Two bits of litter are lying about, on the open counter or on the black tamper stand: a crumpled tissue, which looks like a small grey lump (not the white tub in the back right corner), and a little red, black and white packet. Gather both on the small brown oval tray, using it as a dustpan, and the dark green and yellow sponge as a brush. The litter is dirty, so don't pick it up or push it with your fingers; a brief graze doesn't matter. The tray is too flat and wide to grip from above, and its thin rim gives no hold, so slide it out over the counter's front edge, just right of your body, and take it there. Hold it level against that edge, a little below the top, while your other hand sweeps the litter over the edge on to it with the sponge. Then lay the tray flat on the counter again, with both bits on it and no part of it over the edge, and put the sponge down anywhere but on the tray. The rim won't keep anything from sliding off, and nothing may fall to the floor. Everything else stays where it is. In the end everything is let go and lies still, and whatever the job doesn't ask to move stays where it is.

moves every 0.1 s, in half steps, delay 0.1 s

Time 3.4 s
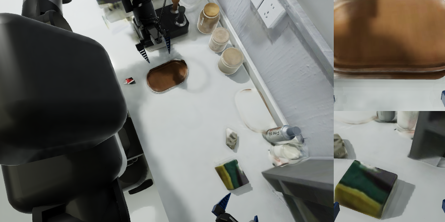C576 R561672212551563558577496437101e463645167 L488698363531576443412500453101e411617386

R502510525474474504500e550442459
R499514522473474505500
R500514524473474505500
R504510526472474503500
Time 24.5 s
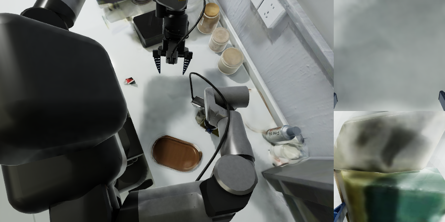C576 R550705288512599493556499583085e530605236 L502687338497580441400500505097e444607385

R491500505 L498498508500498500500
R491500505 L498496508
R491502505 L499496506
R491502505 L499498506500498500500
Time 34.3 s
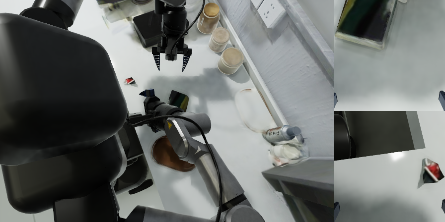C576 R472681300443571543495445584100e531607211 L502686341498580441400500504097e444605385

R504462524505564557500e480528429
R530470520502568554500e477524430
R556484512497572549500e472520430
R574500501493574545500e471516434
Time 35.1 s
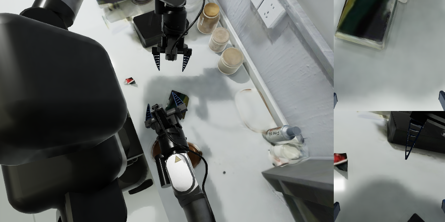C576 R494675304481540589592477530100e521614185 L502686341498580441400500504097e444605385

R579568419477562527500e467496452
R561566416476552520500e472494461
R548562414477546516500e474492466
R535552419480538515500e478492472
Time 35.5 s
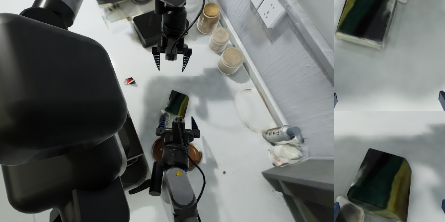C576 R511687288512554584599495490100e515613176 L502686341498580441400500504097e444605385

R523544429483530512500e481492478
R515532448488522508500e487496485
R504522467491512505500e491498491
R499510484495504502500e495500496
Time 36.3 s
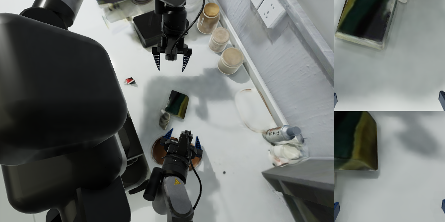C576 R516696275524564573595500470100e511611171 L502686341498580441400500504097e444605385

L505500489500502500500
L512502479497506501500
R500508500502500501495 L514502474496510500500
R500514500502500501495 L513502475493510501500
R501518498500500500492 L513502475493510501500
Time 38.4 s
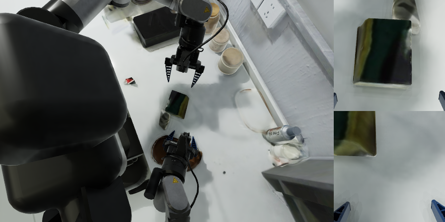C576 R516705274523564573595500469080e510618172 L511687326483573434403500524097e464610374

R503504499 L501500494497502501500
L502500495
R500502500 L503500493497502501500e513490491
R500504500 L502500492e513488491
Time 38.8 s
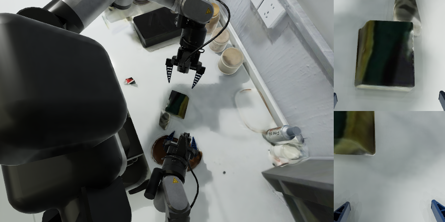C576 R516705274524564573595500469080e510618172 L512687325482572433403500525097e465610373

R502504501 L502504495502504501500
R502504501 L503502493
L502500492498504499500
R500504500 L501500494
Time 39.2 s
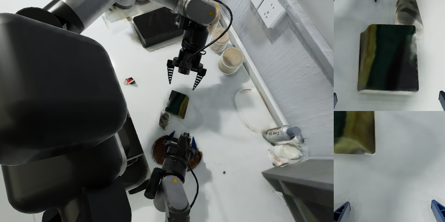C576 R516706274524564573595500469080e510619172 L513687323481572433404500527097e468609371

L502500492499502502500
R501504498 L502500492497502501500
L502500495
Le508494493
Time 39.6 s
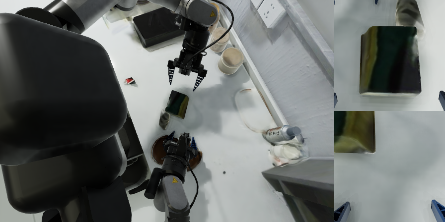C576 R516706274524564573595500469080e510619172 L514687322480571432404501528097e469610370

L497500497e507492494
hold
R500502500
R500504500
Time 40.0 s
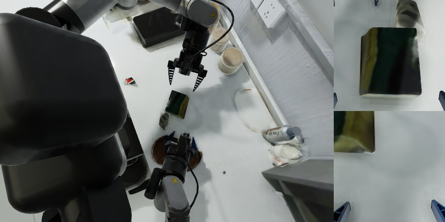C576 R516706274524564573595500469080e510619172 L513687322480571432404501529097e469609369

R500504500
hold
R499504497
R499504497
R499504497
R499504497
R500504496
R500504496
R501504498
R501504498
R500504496
R500504496
R500504496
R500500491 L497508492
R498498486 L494516484
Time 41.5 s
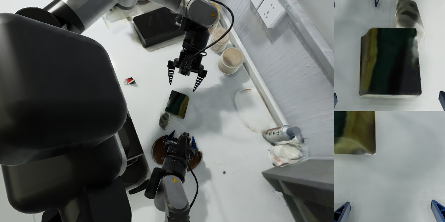C576 R516706275524564573595500470079e510620172 L513687322480571432404501529097e469609369

R494498480 L489520480
R492498479500502500500 L490522478
R494498475500508500500 L490522478
R497500472500512500500 L489522480
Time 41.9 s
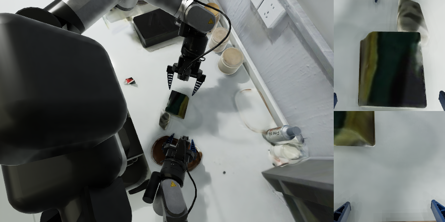C576 R515706271525564573595500468079e508618170 L512691318481571432404501529097e469610369

R496500470499512502500 L490522482
R497502468499514502500 L491524481
R497502468500514500500 L490526482
R493502468500514500500 L492526483e509506491
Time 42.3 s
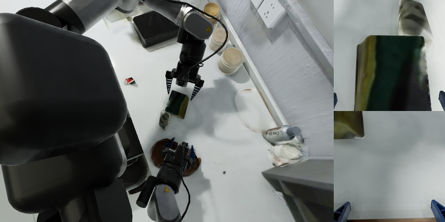C576 R515705265531563571591500460079e504618167 L511695314481571432404501529097e469612369

R493504466499516502500 L493526486e509508489
R493504468501518503500 L495524487
R493504468499518502500 L495526487
R489504466499516502500 L492528488
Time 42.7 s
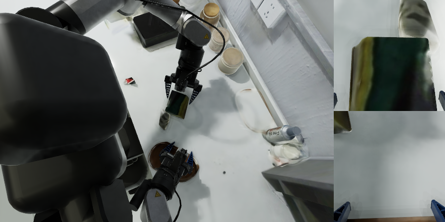C576 R515705260540563567586499449079e500618164 L510700311480571432404501529097e470614367

R488504468499516502500 L492528488
R486506467499516502500 L493528486
R485506469501516503500 L495518491501500503460
R484506468499518502500 L496506498501500503460
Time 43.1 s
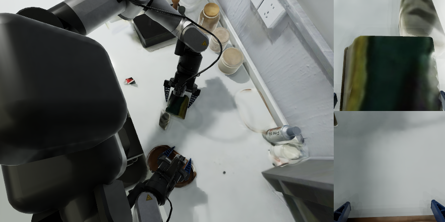C576 R514705254548562562580499440079e496619162 L509705308480571432404501529091e471617366

R482506468499518502500 L497502501500500500460
R478506470500516504500 L497502501500500500460
R480506471500516504500 L500502500500500500460
R478506470498516504500
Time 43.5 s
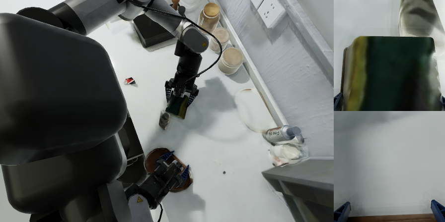C576 R512705248556561556572499430079e493621161 L509705308480571432404501529085e471617365

R477508470498516504500 L500498509
R476508471501516503500 L502494519
R476508471499516502500 L499492522499498502490
R478510472498516504500 L495494520500494500490
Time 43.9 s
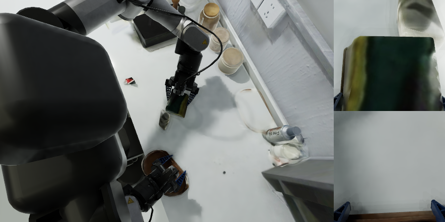C576 R510705243562560550563500422079e489624160 L509705311480571432404500528085e471617366

R482508481498510504500 L494496513
R481508483498506504500 L490500508499496502490
R480508482498506504500 L484500506499494502490
R481508483498504504500 L483500508500494500490
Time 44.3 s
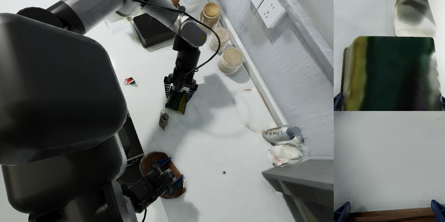C576 R508705240566560546557500418079e486626159 L508704313482571431403501525085e468615369

R486504487 L483502508500494500490
R489500491 L486502507
R492496494 L486502507501496503490
R495492496 L489502506501496503490
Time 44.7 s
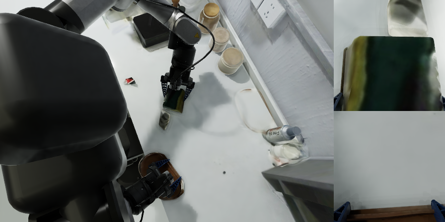C576 R506705239565561545557500418079e485625159 L505703314485571431402501521085e465614372

R499490497 L488502508500496500490
R498492499 L489502506
R498492499 L489502504500496500490
R498492499 L492502503
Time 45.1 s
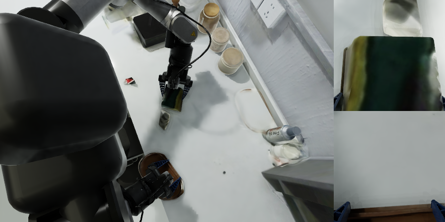C576 R505703238565561545556500417079e485624158 L504703316487571430402501519085e462613374

R499492497 L489504504501496503490
R498492499 L491502505
R500494500 L491502505
R500494500 L494502504
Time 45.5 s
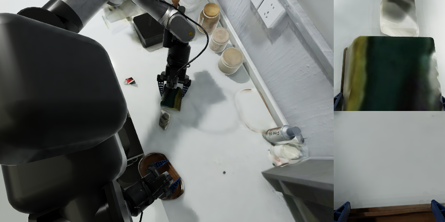C576 R505702238565562545556500417079e485623158 L502703316488571430401500517085e461612376

R501492498 L492502503500498500490
R498492499 L492502503
R498492499 L491504505500496500490
R498492499 L491502505
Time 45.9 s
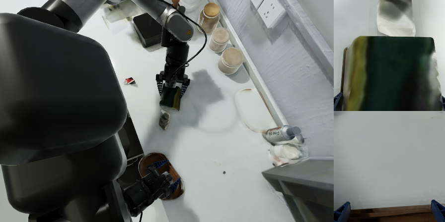C576 R505701238565562545556500417079e485623158 L501703317490571430401501515085e459612377

R501492498 L489502504
R500492500 L492502503499498502490
R500494500 L494502504
R500496500 L496502500
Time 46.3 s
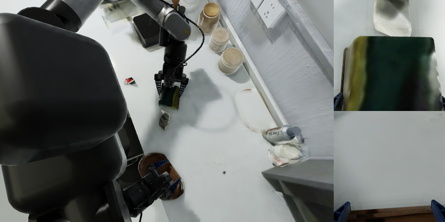C576 R505700238565562545556500417079e485622158 L500703318490571430401500514085e458612378

hold
hold
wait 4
R498500499e496502500
R495500496501502498500e486502496
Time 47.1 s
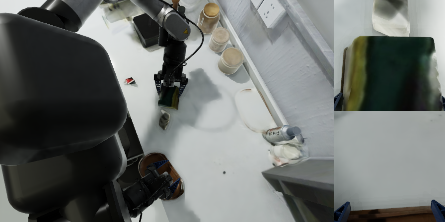C576 R505699238565562545556500417079e484622157 L500704317490570430401500514085e458612378

R488498492503504497500e475504493
R482500487507508499500e463502490
R475502482507508499500e453500487
R467502476505508498500e443494485
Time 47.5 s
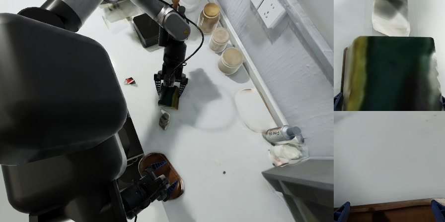C576 R502698236568558545553502415079e479622156 L500704317490570430401500514085e458612378

R459500470505508498500e434490485
R454500466503508497500e430482485
R448498461501506498500e426476488
R442496458500506500500e427466491
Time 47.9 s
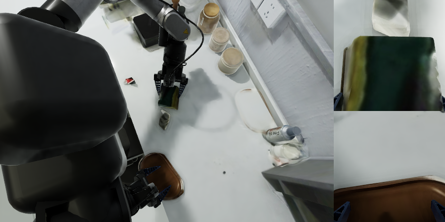C576 R495697231572554544549505413079e466619153 L500704317490570430401500514085e458612378

R438496457496504500500e428462494
R435494459e431458497
R432494460495500502500e438454500
R436494462492498503500e446454502
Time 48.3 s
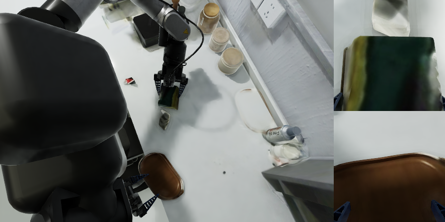C576 R483695224573554542548503412079e453611152 L500704317490570430401500514085e458612378

R442492467494498504500e454456503
R451492473494498504500e464462506
R459496479494498504500e473472505
R475500488e483484503
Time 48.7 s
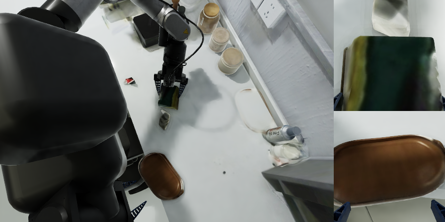C576 R472693218571556541550501413079e444603152 L500704317490570430401500514085e458612378

R489502495e493494501
hold
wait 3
R502504501492492488500
R504508502485484475500
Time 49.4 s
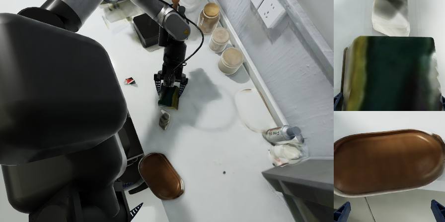C576 R469693217571557541551498414079e442602153 L500704317490570430401500514085e458612378

R508510502482482472500
R510508502482482472500
R508508502485482471500
R508510502485482471500
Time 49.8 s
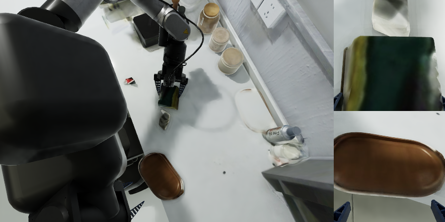C576 R470694217576548545560477423079e438607155 L500704317490570430401500514085e458612378

R508510502482482472500
R510508502482482472500
R508508502485482471500
R508510502485480471500
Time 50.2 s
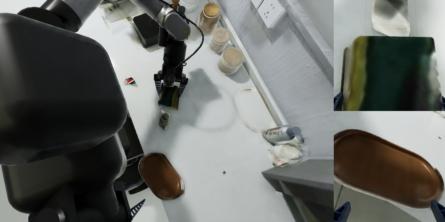C576 R471696218578538550563455436079e435613157 L500704317490570430401500514085e458612378

R510510502482480472500
R510508502483482470500
R510508502483482470500
R508510502482482472500
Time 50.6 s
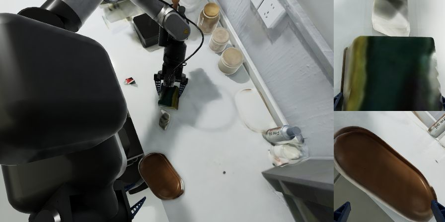C576 R472698218577528557559435452079e435618159 L500704317490570430401500514085e458612378

R510510502485482471500
R510510502485482471500
R510510502483482470500
R509510504483484470500
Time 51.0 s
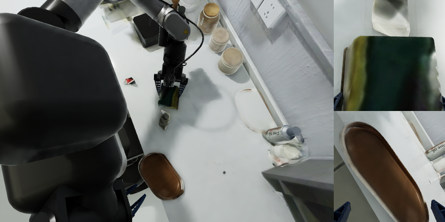C576 R472700219574520565549419469079e435624160 L500704317490570430401500514085e458612378

R509512504483486470500
R510512502484486468500
R510512502484488467500
R512514503484490467500
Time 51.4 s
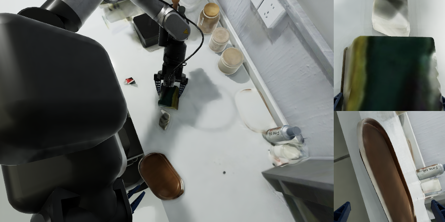C576 R473702219570513570532406485079e436630163 L500704317490570430401500514085e458612378

R512516503484494467500
R514516504485496465500
R516514509490498469489
R520514514492498474489
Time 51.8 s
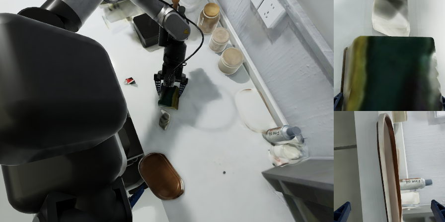C576 R475705220569504573509400497077e436639169 L500704317490570430401500514085e458612378

R522508519495498487468
R525502522500500496473
R525498522501500498485
R524498520
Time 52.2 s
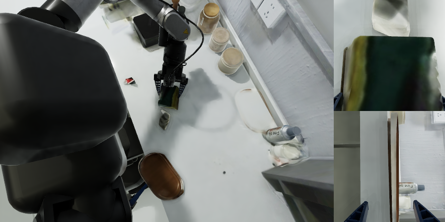C576 R478707224568501573501400500044e438643172 L500704317490570430401500514085e458612378

R524496520501500498486
R524498520501500498486
R517498512501500498464
R510498502500500500471
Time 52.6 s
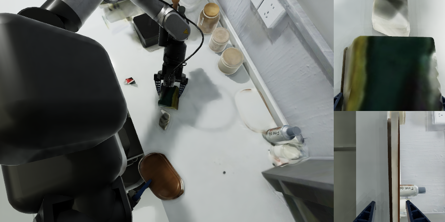C576 R482706228568500573500400500022e438643171 L500704317490570430401500514085e458612378

R504498500500500500486
R503500499500502500495
R503500499500502500495
R503500499500500500495
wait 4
R491498496500502500495 L499504493
R483494494500504500495 L497510483
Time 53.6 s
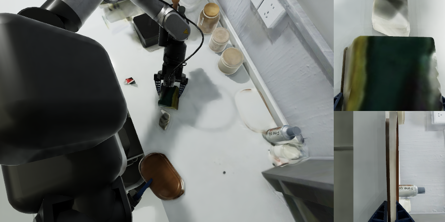C576 R482706228568500573500400500006e438643171 L500704317490570430401500513085e458612378

R474494495500506500495 L494508475500498500490
R471496496500508500495 L491502472
R469498495499508502495 L490500474
R471498496499506502495 L494500475
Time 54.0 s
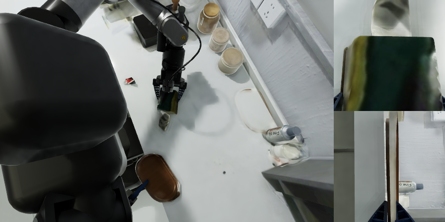C576 R478705227571500570500400500006e435642172 L498705312491570429401500512085e458612377

R471498496500506500495 L496500476
R471498496500508500495 L495500473
R470500497499508502495 L493500473
R471500496501506503495 L493498473500498500490
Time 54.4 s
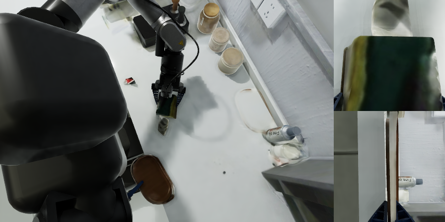C576 R473705226574501567501400501006e431642175 L497705307491570429401500512085e459612377

R472498494502506501495 L495498473
R471498496500508500495 L494500475
R470498497499508502495 L495500473
R471498496499508502495 L495500473
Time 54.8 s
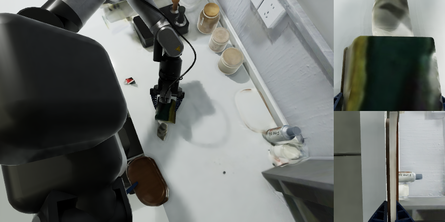C576 R467705225577502563501400501006e428643178 L496705301492570429401500511085e460612376

R471498496500508500495 L495500473
R471498496500506500495 L495500473
R473500496500506500495 L495500473e502508496
R473500496500508500495 L495500473e502510496
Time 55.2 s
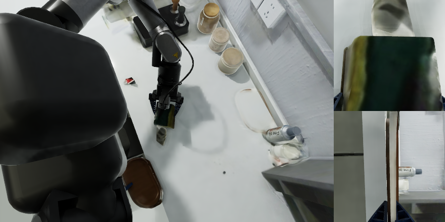C576 R462705224580502559502400501006e425643182 L495705295492570429401500511085e462612375

R483498499 L497498483
R485498500 L498498486
R481498498500504500495 L499498482
R483498499 L498500481
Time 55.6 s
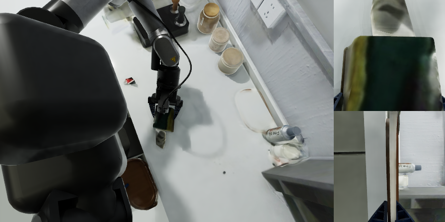C576 R458705223582502557502400501006e423645185 L494705292492570429401500511085e462613374

R487500500499504502495 L497500483
R487502499499504502495 L498500486
R485502500500504500495 L498500486501502498490
R489500499 L499500488
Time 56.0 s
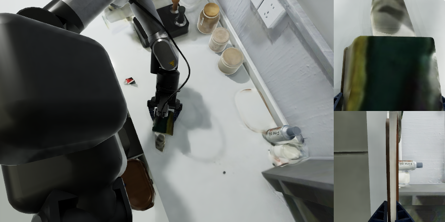C576 R455705222584503555503400502006e422645188 L493705288492570429401500511085e464613373

R499504502500502500495 L498498490e499510497
R504506502 L498500490e498512499
R505506504 L497500488
R505504502500502500495 L498498490500502500490
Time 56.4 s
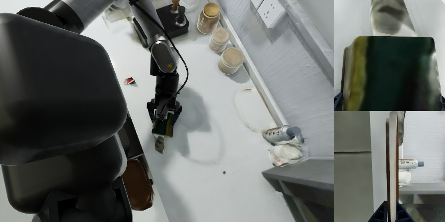C576 R454706223584504554504400502006e422647190 L493705286492571430401500512085e464614373

R504504502 L500498491
R504504502 L501500494
R504502502 L500500496
R506500501 L500500496
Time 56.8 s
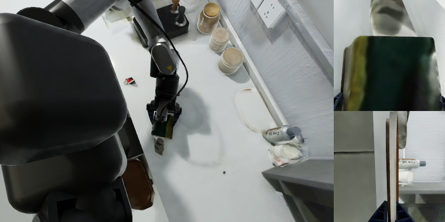C576 R455708223584505553504400502006e422648191 L493705284492571430401500512085e465614372

R506500501 L499500493
R507498503 L499500493
R507498503e495490491 L501500494
R504498500 L501500494e499510497
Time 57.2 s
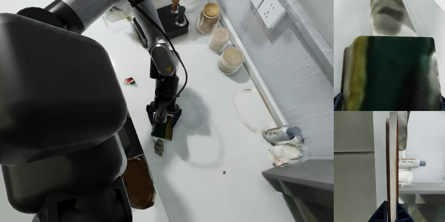C576 R456708223584504553504400502006e422648191 L493705283492571430401500512085e466614371

R503498499499500502495 L499500493e498510499
R503498503 L497498492499502502490
R502496501 L499498493
L500500496
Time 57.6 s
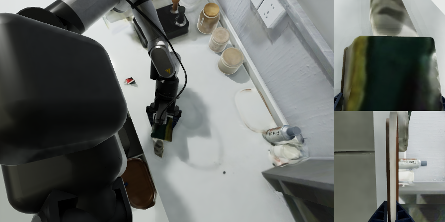C576 R457708223584505553505400502006e422646189 L492705282491571430401500513085e466615371

hold
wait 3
L499500488
L495500478500498500490
L493498473
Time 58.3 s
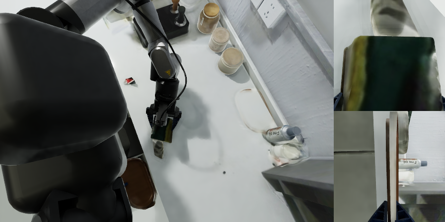C576 R457708223584505553505400502006e422646189 L492705280491571430401500512085e467615370

L492500474
L495500473
L496500474501504498490
L497500472
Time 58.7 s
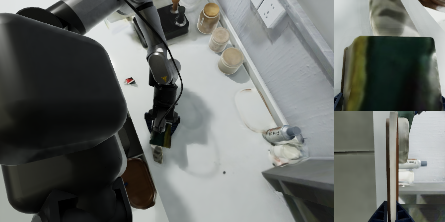C576 R457708223584505553505400502006e422646189 L491705274491571430401500512085e470615367

L497500472500506500490e508514486
L496500474500508500490e507520484
L502498472500508500490
L502498472500510500490
